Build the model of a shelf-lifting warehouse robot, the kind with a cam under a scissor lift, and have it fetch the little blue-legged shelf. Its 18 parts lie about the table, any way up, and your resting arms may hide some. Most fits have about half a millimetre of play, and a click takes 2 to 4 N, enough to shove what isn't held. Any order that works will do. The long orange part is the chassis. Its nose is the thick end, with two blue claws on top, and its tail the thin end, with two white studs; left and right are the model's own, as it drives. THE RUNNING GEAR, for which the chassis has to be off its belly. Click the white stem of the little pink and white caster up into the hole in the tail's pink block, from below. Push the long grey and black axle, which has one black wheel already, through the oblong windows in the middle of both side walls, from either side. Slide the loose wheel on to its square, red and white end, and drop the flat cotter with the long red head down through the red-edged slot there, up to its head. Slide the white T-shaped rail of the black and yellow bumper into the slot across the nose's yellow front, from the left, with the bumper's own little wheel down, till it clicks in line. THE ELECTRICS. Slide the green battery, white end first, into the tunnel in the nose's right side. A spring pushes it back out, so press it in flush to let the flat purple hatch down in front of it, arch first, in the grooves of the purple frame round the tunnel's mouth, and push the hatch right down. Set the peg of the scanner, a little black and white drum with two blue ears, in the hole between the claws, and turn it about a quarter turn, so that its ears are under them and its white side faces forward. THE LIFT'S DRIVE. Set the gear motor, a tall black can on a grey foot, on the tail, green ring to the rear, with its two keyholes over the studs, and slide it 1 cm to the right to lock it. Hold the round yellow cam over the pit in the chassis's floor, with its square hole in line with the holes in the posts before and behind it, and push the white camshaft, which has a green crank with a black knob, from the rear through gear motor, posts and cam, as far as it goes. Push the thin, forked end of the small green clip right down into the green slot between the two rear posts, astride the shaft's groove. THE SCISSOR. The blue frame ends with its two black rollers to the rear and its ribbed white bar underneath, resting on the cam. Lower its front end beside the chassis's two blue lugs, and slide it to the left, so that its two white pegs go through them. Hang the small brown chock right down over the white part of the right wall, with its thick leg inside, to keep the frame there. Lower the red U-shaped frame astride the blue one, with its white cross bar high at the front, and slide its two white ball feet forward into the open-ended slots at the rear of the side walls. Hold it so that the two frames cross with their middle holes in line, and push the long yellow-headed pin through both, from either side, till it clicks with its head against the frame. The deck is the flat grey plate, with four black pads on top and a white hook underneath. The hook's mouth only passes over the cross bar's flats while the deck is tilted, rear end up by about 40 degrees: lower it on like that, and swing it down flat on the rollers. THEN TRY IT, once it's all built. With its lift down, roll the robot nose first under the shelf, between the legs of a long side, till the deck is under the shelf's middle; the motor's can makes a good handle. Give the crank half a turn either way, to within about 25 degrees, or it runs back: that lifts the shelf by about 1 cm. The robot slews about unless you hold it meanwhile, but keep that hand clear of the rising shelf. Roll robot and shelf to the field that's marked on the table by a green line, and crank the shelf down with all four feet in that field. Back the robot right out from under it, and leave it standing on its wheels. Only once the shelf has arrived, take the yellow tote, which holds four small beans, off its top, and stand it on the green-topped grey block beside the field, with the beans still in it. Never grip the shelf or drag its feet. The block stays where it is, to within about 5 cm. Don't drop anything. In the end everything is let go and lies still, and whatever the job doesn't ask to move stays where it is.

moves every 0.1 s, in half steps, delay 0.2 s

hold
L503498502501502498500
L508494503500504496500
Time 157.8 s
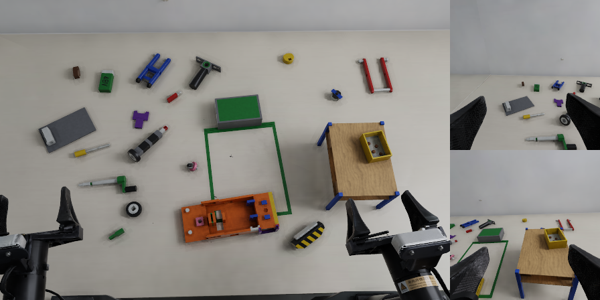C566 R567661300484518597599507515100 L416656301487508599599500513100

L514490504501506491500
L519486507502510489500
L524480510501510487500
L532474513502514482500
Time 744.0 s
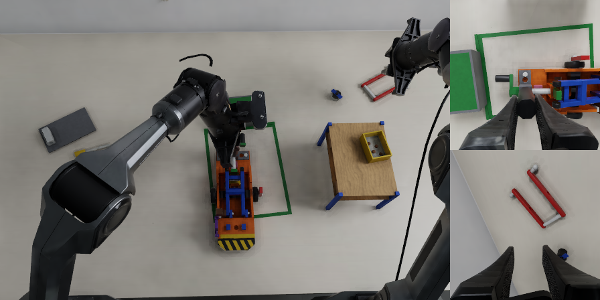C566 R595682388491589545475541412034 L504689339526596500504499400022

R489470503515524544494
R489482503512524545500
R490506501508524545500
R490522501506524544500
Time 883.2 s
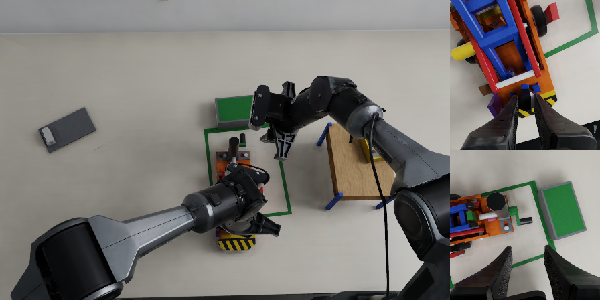C566 R520685346460591515514490599041 L505698296501600501595499468021

R446488466486472515500
R457490471488478512500
R466504479493486507500
R472514488495490504500
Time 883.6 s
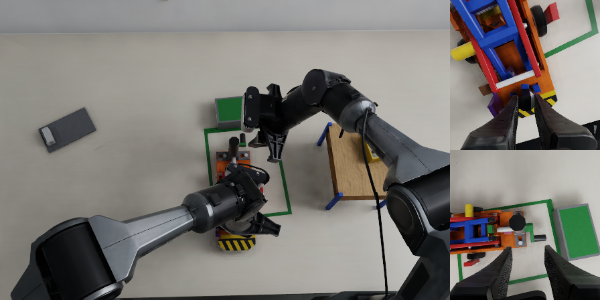C566 R513683342453588505503496600041 L505698296501600501595499468021

R475520491496494502500
R476520492496494502500
R480514495
R482514496
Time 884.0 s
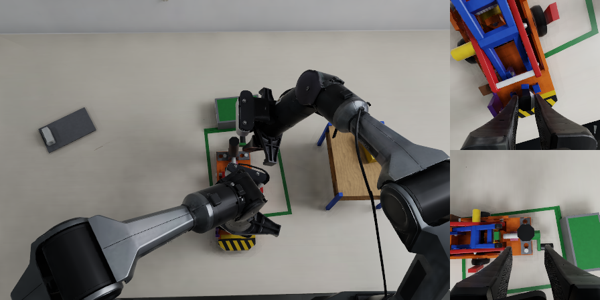C566 R510685340451587501499499600041 L505698296501600501595499468021

R482514496
R482518496
R483516494
R485512493
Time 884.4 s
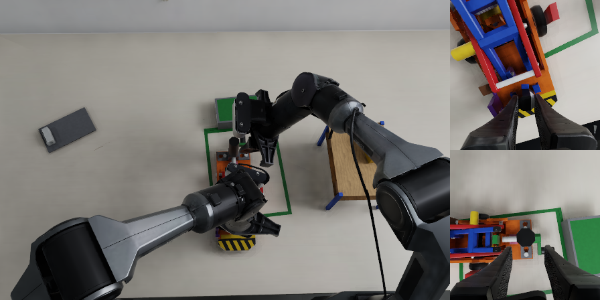C566 R509687340451587501499499600041 L505698296501600501595499468021

R488508493
R491506492
R493506493
R493504493
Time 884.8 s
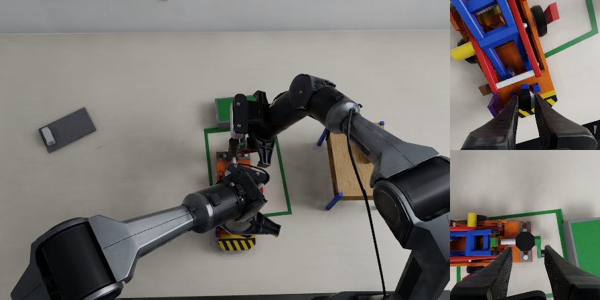C566 R508688340451587501499498600041 L505698296501600501595499468021

R496502495
hold
hold
hold
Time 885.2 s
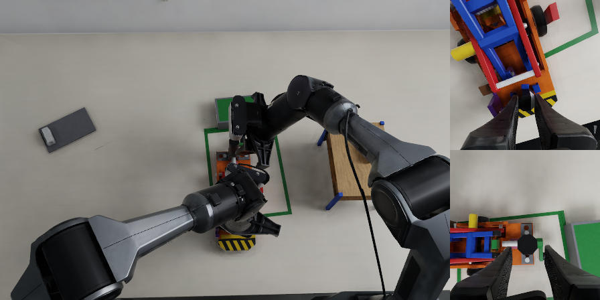C566 R507689340450587500498499600041 L505698296501600501595499468021

R493510500
R488518500
R486522500497500501500
R489516503
R491514504
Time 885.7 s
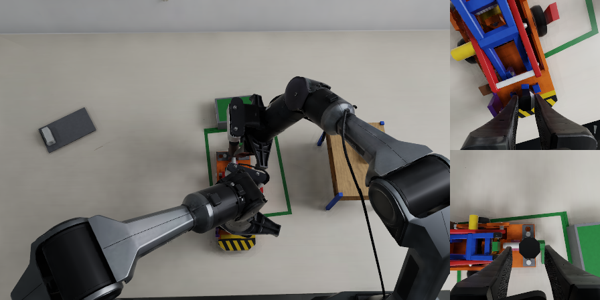C566 R506690339450587498497500600041 L505698296501600501595499468021

R490510505
R489510507
R491510506
R491508506
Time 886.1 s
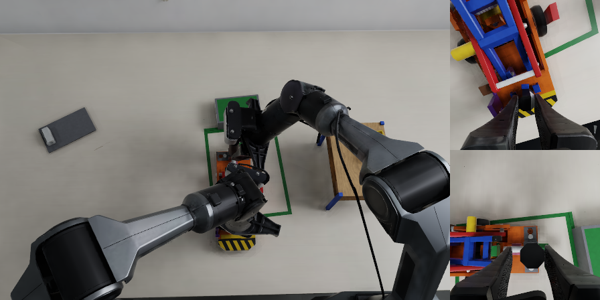C566 R504693339451587497497502600041 L505698296501600501595499468021

R491508506
R494504506502500501460
R497500505502500501460
R499498506503500502475
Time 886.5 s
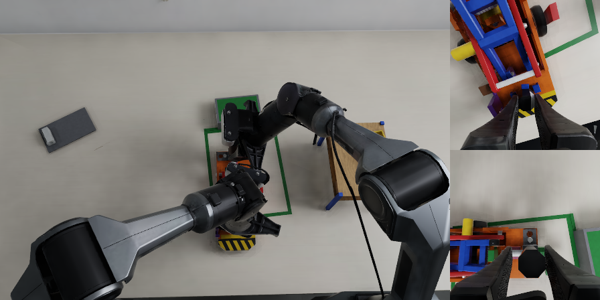C566 R503695339450587497497502600033 L505698296501600501595499468021

R499498506504502500479
R500498504503502499479
R501498503502502501479
hold
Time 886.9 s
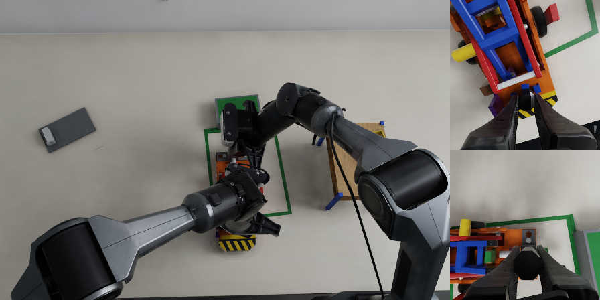C566 R503695339450587497497501600022 L505698296501600501595499468021

hold
hold
hold
hold
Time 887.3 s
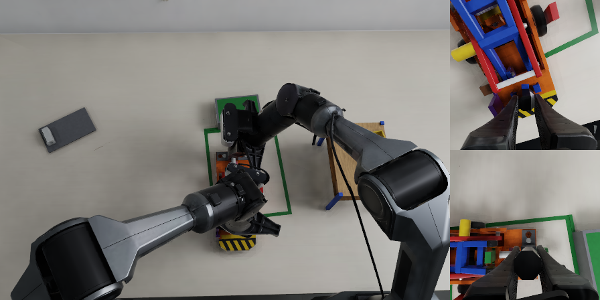C566 R503695339450587498497501600022 L505698296501600501595499468021

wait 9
L499502502493500500490
L500506504488500500490
L500504504488500500490
L501500503491500499490
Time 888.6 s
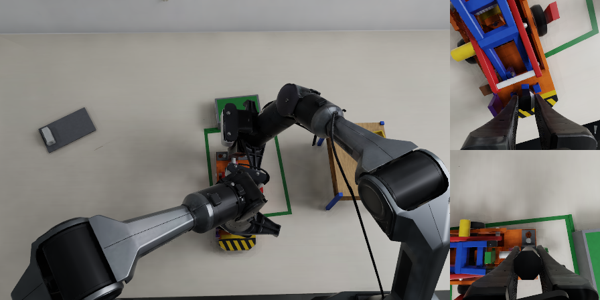C566 R503695339450587498497500600022 L505698296501600500595499468021

hold
hold
hold
hold
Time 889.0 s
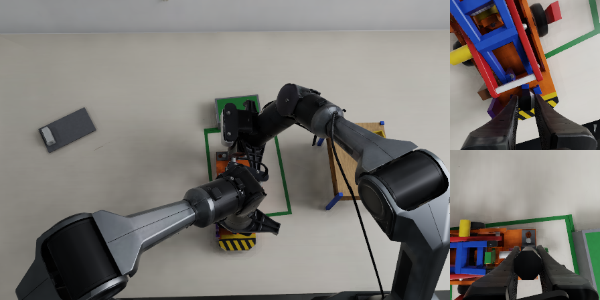C566 R503695339450586498497500600022 L505699296501600497595498468021

hold
hold
hold
hold
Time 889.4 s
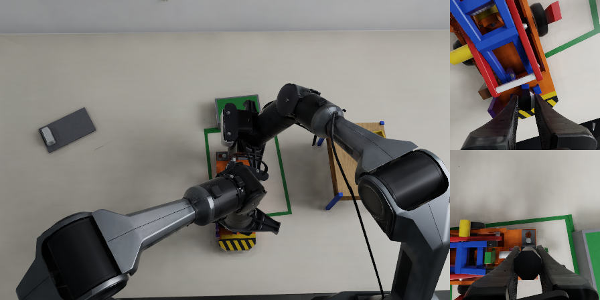C566 R503695339450586498497500600022 L505699296501600496595498468021

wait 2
L500502500
L500504500
L500506500
L500506500
L500508500
L500510500
L500510500
L499510502
L499508502
L497508501
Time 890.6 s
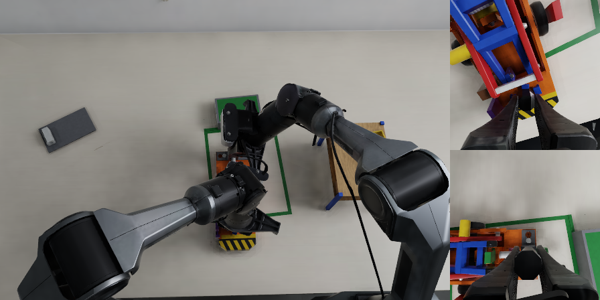C566 R503695339450586498497500600022 L505699296501600495595498468021

L497506501
L499506502
L500504500
L498504499
hold
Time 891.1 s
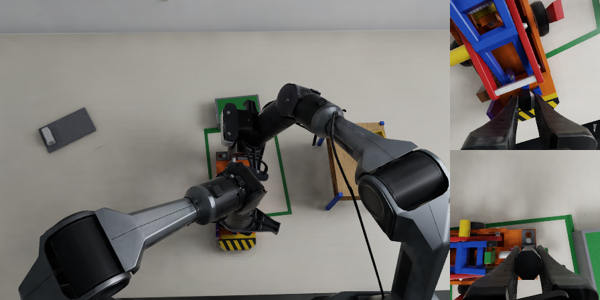C566 R503695339450586498497500600022 L505700296501600495595498468021

hold
L498502499500514500490
L499502497500530500490
L499500497502544501490
L500500496502548501490
L500500496501550503490
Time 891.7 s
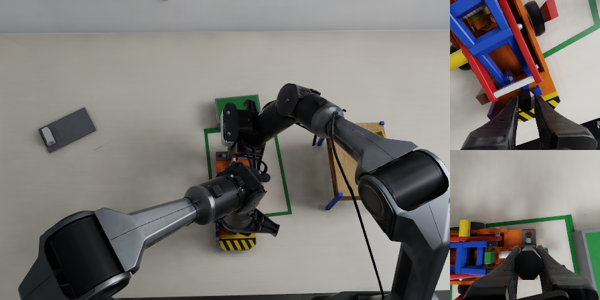C566 R503695339450586498497500600022 L505700296501600495592497460021

L499500494501550503490
L500500496501536503490
L499500497501522503490
L501500498501510503490
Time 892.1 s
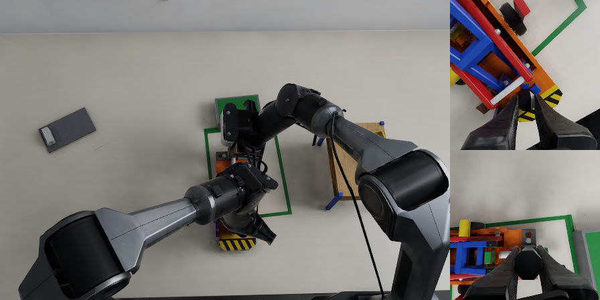C566 R503695339450586498497500600022 L505700296501600495579496439021

L501500498501506503490
L501500498501506503490
R500500500500500500516 L501500498501506503490
R500500500500500500516 L501500498501506503490
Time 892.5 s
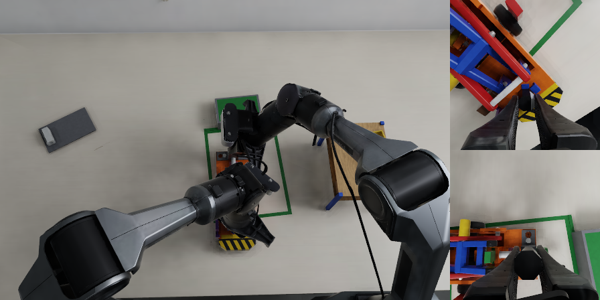C566 R503695339450586498497500600022 L505700296501600495577496436020

R503496502500500500514
R506492501
R517472499
R527452498
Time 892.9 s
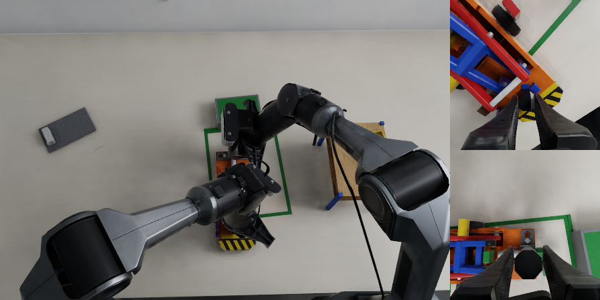C566 R503695340450586499497500600036 L505700296500600495575497434020

R537440497
R539438494
R539438494
R539440494
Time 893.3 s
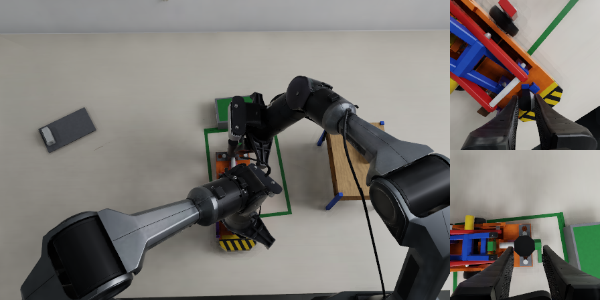C566 R507688341449586500497498600037 L505700296499600495574497433020

R531460496
R520482498
R511498497
R508504498
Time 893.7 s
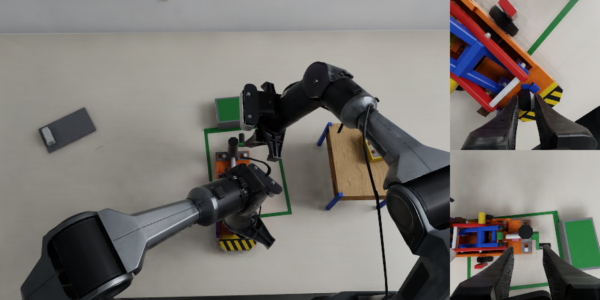C566 R511679340448586500497499600037 L505700296499600495574497433020

R507502500
R507502500
R507502500
R504502500
hold
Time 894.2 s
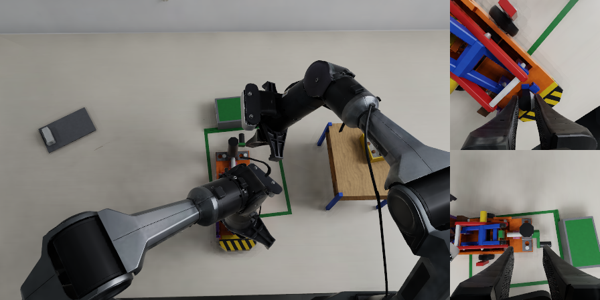C566 R512679340449586499497499600037 L505700296499600495574497433020

hold
hold
L481500505500512500490
L467500508500522500490
L455500508499528502490
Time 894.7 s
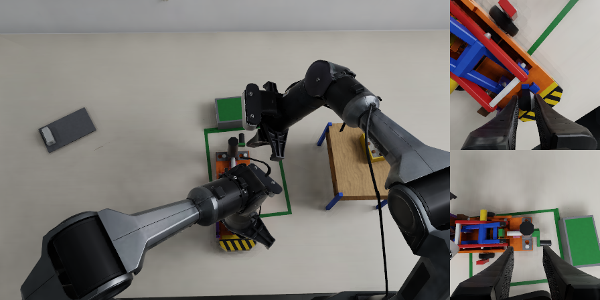C566 R512679340449586499497499600037 L505700296499600495574497433020

L463500507499520502490
L466500509499518502490
L470498510500516500490
L470498510499516502490
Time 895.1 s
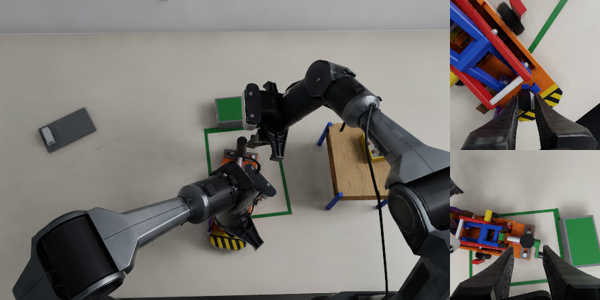C566 R512679340449586499497499600037 L501700297499600495565497424020

L472498511500514500490
L475498510500514500490
L475498510500514500490
L475498510500514500490
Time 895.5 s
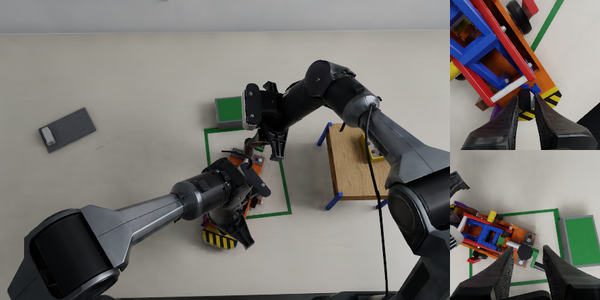C566 R512679340449586499497499600037 L497700298498600494559496419020

L480498506502510501490
L485498505
L491498504
L491498504
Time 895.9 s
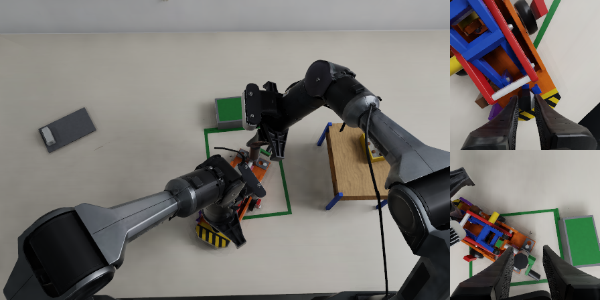C566 R512679340449586499497500600037 L495700299498600494554496416020

L492498505
L491498504
L493498503
L496498502
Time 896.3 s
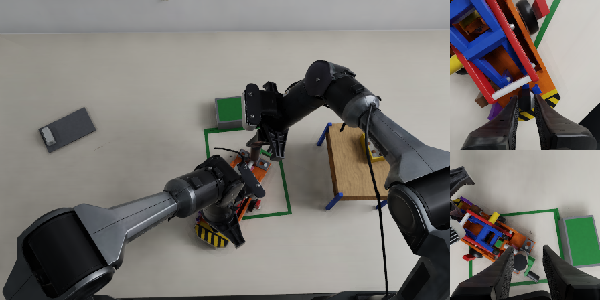C566 R512679340449586499497500600037 L494700299497600494553496415020

hold
hold
hold
hold
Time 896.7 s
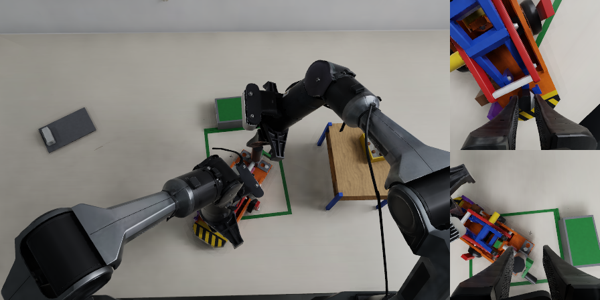C566 R512679340449586499497500600037 L494700299497600494553497415020

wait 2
L506500499500506500490
L509500496500512500490
L513498494498516499490
L517498492498520499490
L521498492499520497490
L524500491501522498490
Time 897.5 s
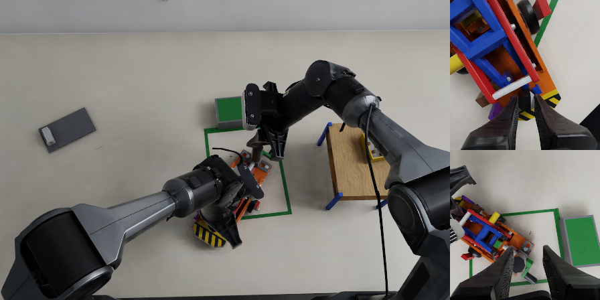C566 R512679340449586499497500600037 L494700299497600494549497413020

L525498490500522500490
L527498491500522500490
L525500490498522499490
L522500490498522499490
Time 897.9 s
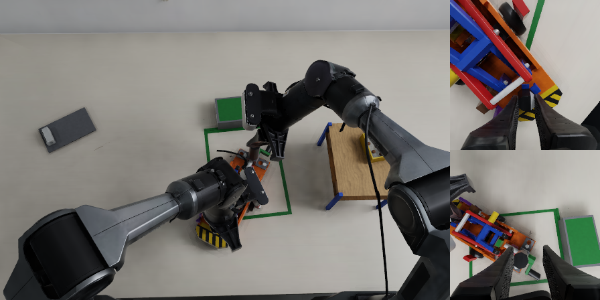C566 R512679340449586499497500600037 L496700298497600495539497408020

L522500490497522501490
L526500488498524499490
L530500486498526499490
L530500486498526499490
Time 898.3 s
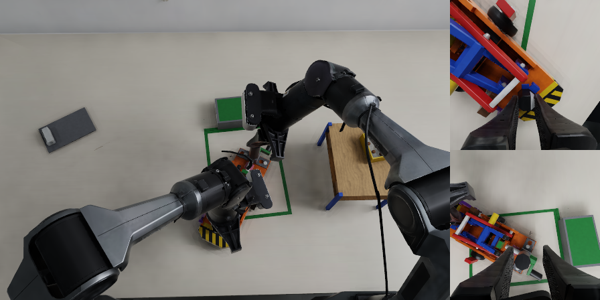C566 R512679340449586499497500600037 L497700299496600495531497405020

L530500486498526499490
L530500486498526499490
L530500486498526499490
L532500487498526499490
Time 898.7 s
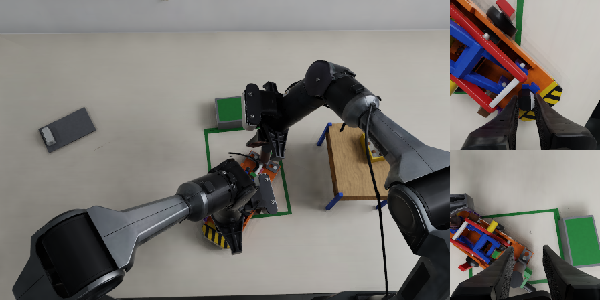C566 R512679340449586499497500600037 L499700298496600496521497402020

L532500487498526499490
L531500488497526498490
L526502488497520498490
L522502488497514498490
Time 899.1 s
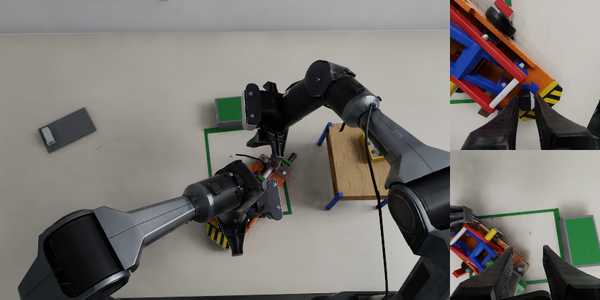C566 R512679340449586499497500600037 L501700298495600496510497401020

L520502487498508499490
L520502487498506499490
L518500486498506499490
L517500487497506498490
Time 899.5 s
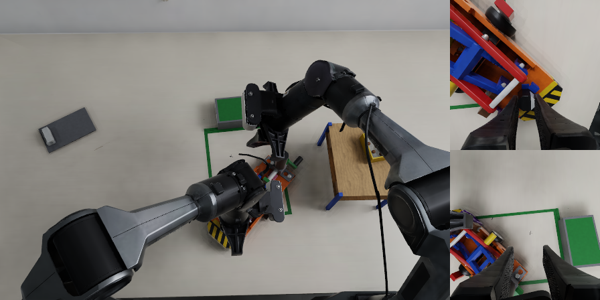C566 R512679340449586499497500600037 L502700298494600496505497400020

L515502488
L510502492
L507500493
L503500495
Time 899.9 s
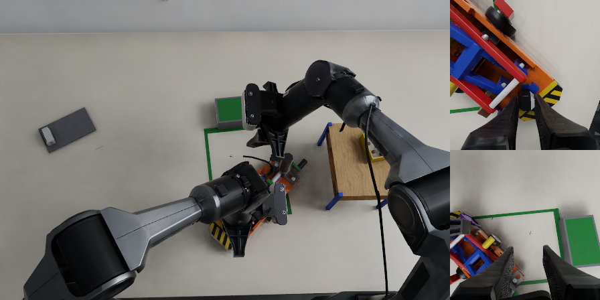C566 R512679340449586499497500600037 L504700297494600496502497400020

L502502497
hold
hold
hold
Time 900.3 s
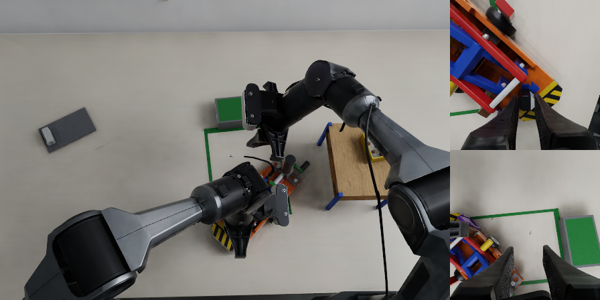C566 R512679340449586499497500600037 L504700297495600496502496400020

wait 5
L498500499500500500514
L498500499500500500510
L497500501500498500507
L497498505
L496496507
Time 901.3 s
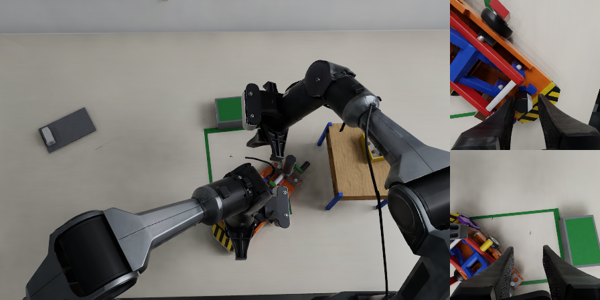C566 R512679340449586499497500600037 L505700296495600494501494400030

L497496505
L497496505
L497496505
L497496505
L498498503
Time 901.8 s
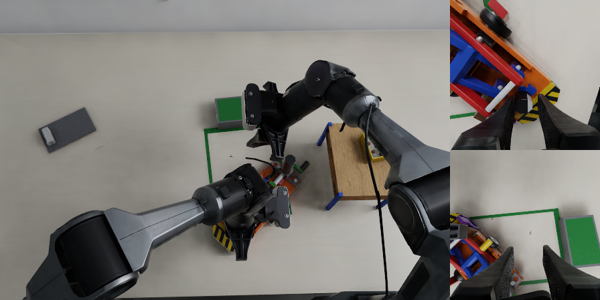C566 R512679340449586499497500600037 L505701295495600494502494400030

L498498503
L498498503
L499496502
L501496503
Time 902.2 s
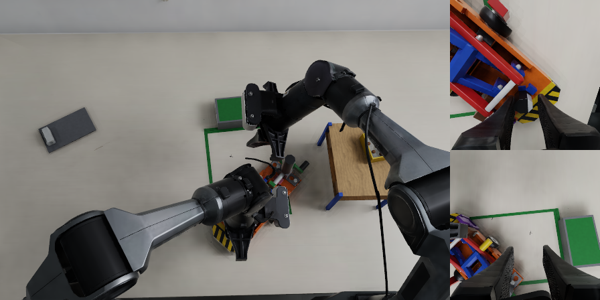C566 R512679340449586499497500600037 L505701295495600494502494400030

hold
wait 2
L502498504507498493500
L503498507513494487500
L503500507512494488500
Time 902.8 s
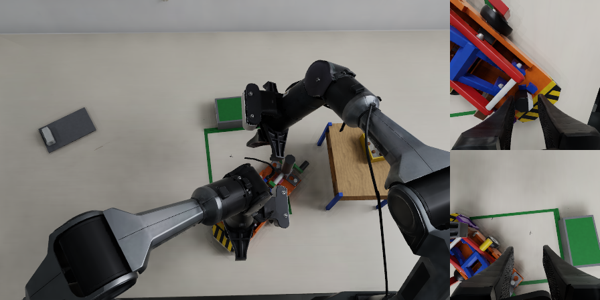C566 R512679340449586499497500600037 L504700295495600495502495400030

L505502503507496493500
L504502500502500497472
L504502498500500500472
L502502497500500500482
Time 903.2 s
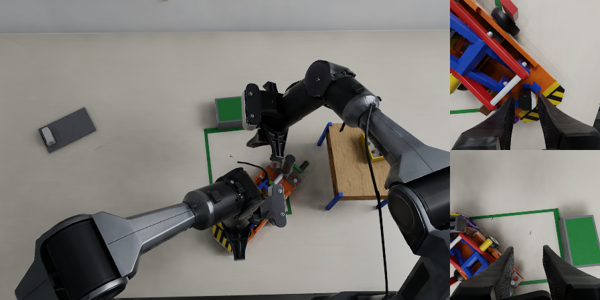C566 R512679340449586499497500600037 L504700297500600500505500400025

L502502497500500500482
L502502497500502500482
hold
hold
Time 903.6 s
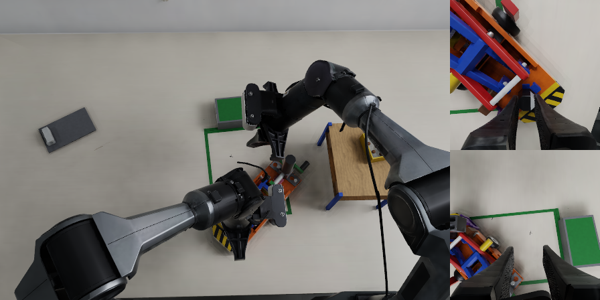C566 R512679340449586499497500600037 L504700297500600500506500400020

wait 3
L500502500
L501502498500516500490
L501502498500532500490
L501502498500544500490
L502502497499550502490
L501502498499534502490
L501502498499518502490
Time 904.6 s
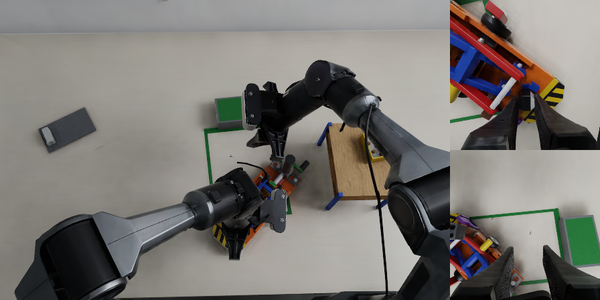C566 R512679340449586499497500600037 L505700297500600500489500401020

hold
hold
hold
L503502495499498502490
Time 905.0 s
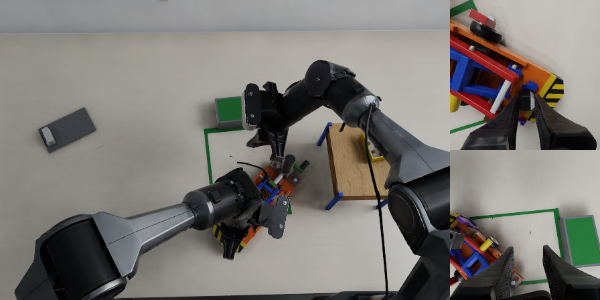C566 R512679340449586499497500600037 L505700297500600500478500402020

L507502493500494500490
L512502491500490500490
L516502489500484500490
L519502488499480502490
L522502488499478502490
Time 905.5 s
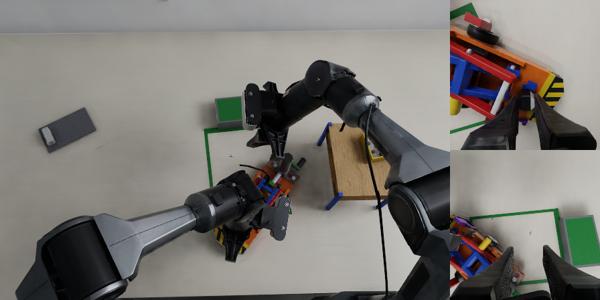C566 R512679340449586499497500600037 L506700295501600500481500402020

L523502489499478502490
L521502489499478502490
L521502489499478502490
L522502490498478503490
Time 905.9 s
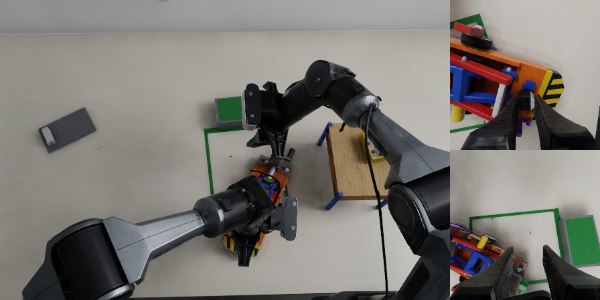C566 R512679340449586499497500600037 L510700294502600501491501400020

L523502493498478503490
L523502493499478502490
L521504497499478502490
L523504498499478502490
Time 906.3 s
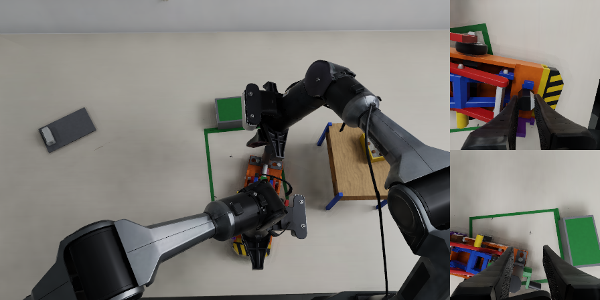C566 R512679340449586499497500600037 L514700292501600501502501400020

L514504500499484502490
L514504500499484502490
L513504501499486502490
L513504501499486502490
